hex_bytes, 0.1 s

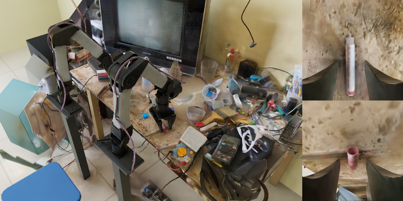R 68 880 841, 0 100 -1, 91 1 42, 45. L -155 874 1090, 53 71 -46, -65 0 -76, 46. Camera 894, 0 64 77, 100 0 0

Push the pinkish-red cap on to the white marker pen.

8008008008008008007BF7FF8048047FA7F97F37D9
